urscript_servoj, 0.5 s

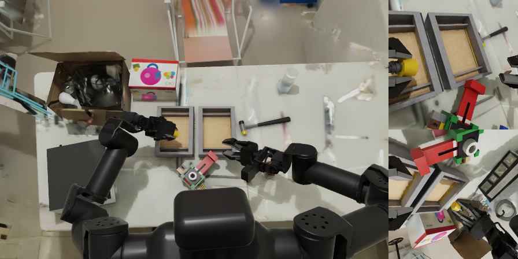R joints -42 -64 87 -106 9 -11 -4, 363 -95 152, 42 80 -42, 66 5 75, 41. L joints -21 32 -29 -93 -23 4 -76, 435 116 136, 3 -56 -82, -94 26 -22, 26. Camera 36 23 1308, 33 0 -94, -3 -100 -1
servoj([-0.7380, -1.1171, 1.5208, -1.8530, 0.1552, -0.2005, -0.0752]) # right
rq_move(157) # right
servoj([-0.3750, 0.5669, -0.5121, -1.6236, -0.3986, 0.0629, -1.3331]) # left
rq_move(193) # left

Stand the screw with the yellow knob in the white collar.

servoj([-0.7629, -1.0452, 1.5170, -1.7747, 0.1853, -0.2320, -0.0690]) # right
rq_move(158) # right
servoj([-0.3694, 0.3916, -0.4867, -1.5549, -0.2638, 0.2957, -1.4027]) # left
rq_move(255) # left
